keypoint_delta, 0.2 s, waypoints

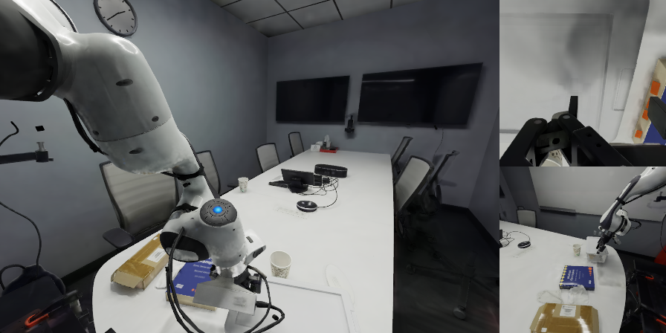R -33 506 469, 9 94 34, -97 1 22, 70. Camera 649, 0 26 96, 100 1 0

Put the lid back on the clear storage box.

R493429494516500495481499502
